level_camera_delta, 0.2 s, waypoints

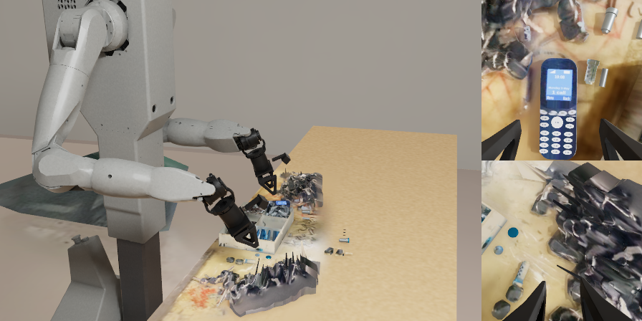R 35 765 1419, 55 82 15, 26 0 -96, 29. L 114 796 1883, 39 92 1, 7 -1 -100, 67. Base. Camera 874, 0 34 94, 100 0 0

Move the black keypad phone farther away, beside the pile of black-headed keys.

R500500500501500500500 L497545503499499499501 B499500500
